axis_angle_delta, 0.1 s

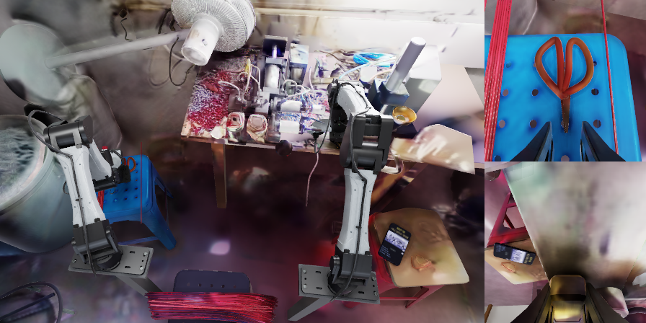R 475 -357 19, -4 -33 -94, 99 -10 0, 27. L 386 477 -197, 60 19 -78, 29 -96 -1, 24. Camera -192 -46 838, 55 3 -83, 10 -99 3

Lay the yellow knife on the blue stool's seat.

right position: -2.6 -0.1 1.8; rotation: 0.02 0.11 -0.99 7.4; gripper: 0.0
left position: 0.1 -0.1 1.4; rotation: -0.88 0.35 0.32 0.2; gripper: 2.4
